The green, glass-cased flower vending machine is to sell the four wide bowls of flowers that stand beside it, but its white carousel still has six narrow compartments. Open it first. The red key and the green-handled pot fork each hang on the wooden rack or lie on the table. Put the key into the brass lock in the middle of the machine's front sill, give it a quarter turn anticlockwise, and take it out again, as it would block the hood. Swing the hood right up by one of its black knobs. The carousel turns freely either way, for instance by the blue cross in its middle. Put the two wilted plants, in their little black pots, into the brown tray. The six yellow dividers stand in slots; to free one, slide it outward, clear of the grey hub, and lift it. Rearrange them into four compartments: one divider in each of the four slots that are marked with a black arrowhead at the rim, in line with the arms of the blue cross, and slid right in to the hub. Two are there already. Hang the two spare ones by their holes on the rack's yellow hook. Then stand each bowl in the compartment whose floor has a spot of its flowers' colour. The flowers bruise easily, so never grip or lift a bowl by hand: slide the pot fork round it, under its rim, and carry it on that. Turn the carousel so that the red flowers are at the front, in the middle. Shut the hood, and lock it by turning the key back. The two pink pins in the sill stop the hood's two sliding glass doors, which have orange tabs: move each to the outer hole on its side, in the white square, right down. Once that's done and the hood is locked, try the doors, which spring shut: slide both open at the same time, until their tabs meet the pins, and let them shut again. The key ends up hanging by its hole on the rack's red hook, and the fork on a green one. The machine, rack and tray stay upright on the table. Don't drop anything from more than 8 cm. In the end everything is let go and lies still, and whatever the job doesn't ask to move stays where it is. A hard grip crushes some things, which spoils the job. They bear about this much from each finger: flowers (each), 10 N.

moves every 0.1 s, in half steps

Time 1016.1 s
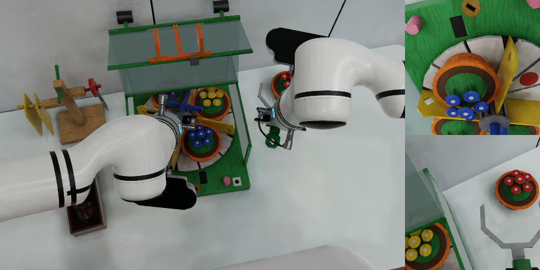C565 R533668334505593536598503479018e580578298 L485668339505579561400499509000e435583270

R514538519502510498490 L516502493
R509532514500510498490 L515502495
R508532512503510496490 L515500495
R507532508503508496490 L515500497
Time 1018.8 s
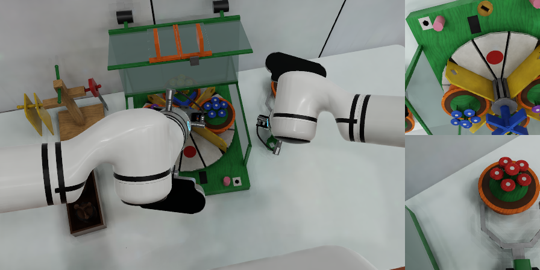C565 R539691343512592538595501468018e573591294 L488657335507579561401500511000e433578271

R501510516 L442476494
R499504516 L442486496
R500502520 L432488492
R503500525 L420490493
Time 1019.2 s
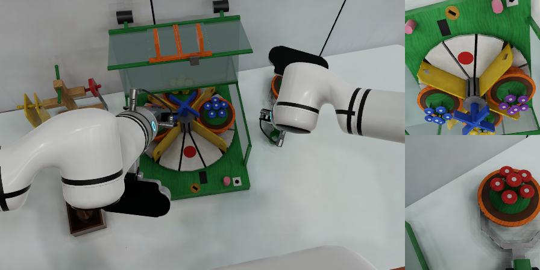C565 R541692347512592538595501468018e572591294 L476654333507579561401500511000e422574267

R501500525 L422492492
R501502525 L422494490
R501502525 L422494492
R496494511 L428492491
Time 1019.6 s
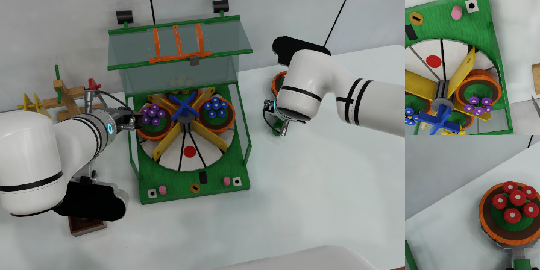C565 R542692352512592538595501468018e571590294 L462652331507579561401500511000e412570260

R491488502 L440492492
R494488501 L450492494
R498492502 L470496496
R496486499 L486498499
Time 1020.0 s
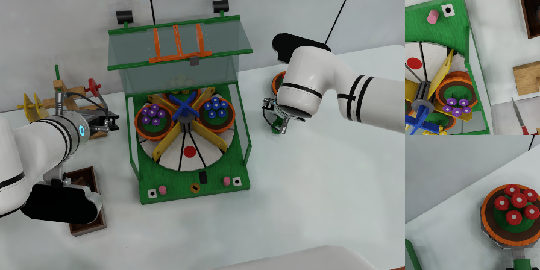C565 R542690352512592538595501468018e571589295 L455651330506579561401500510000e407566255

R496478499 Le498488500
R497480504 L496498501
R499482504 L495498503
R498484502 L498498502
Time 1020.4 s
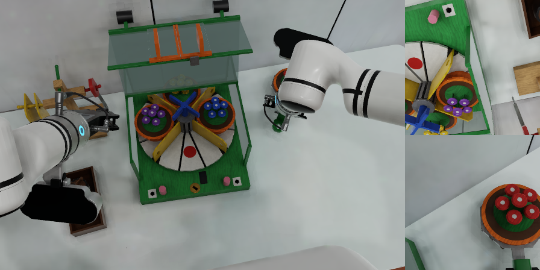C565 R542687351512592537595501468018e573588295 L455651330506579561401500510000e407566255

R497484504e500500500
R495484503e500502500
R500488502
R500488500
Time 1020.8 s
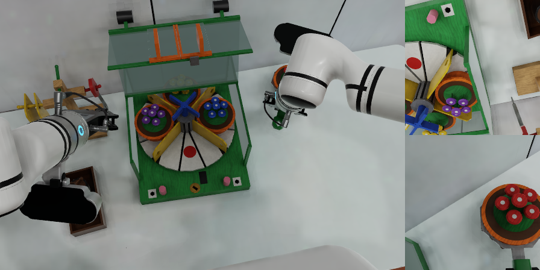C565 R541684352511592537595501468018e574587295 L455651330506579561400500510000e407565255

R500490502
R498494502
hold
R496498501
R496498501
R496498501
